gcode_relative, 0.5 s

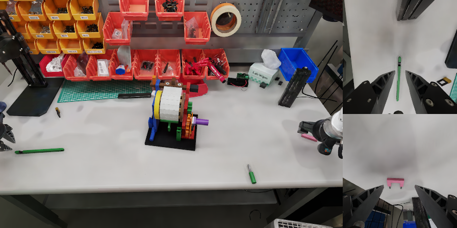R 592 -440 59, 47 -16 -87, 32 95 -1, 72. L 425 635 67, 19 2 -98, 96 21 19, 23. Camera 85 38 672, 67 7 -74, 10 -99 0

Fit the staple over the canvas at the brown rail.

T1 G91 G1 X2.0 Y-9.9 Z-3.0 A-0.2 B-0.6 C-2.6 S71.6
T2 G91 G1 X-4.6 Y13.1 Z-4.6 A0.7 B0.9 C-1.7 S22.4
